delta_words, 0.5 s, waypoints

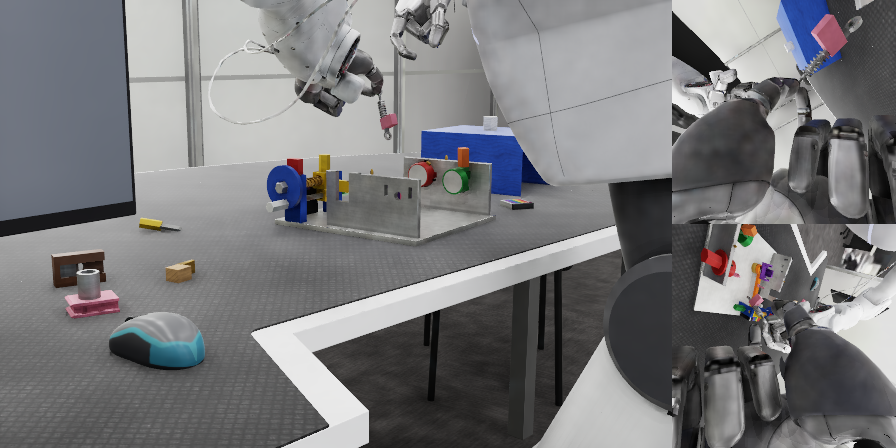R 148 -15 1418, 9 75 -65, 73 -49 -47, 30, tips -52 -77 196, -49 -115 196, -28 -79 94, -8 -80 88, 11 -86 81. L 66 51 1356, 78 41 47, -62 37 69, 0, tips -42 94 183, -43 103 185, -26 85 90, -5 87 85, 13 92 75. Camera 251, 0 20 98, 100 0 0

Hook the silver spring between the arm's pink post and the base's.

R tipaway 0 open 1t500500500i500501500m500500500 L left 30 up 21 near 23 tipnear 6 ccw 19 tipright 35t500500500
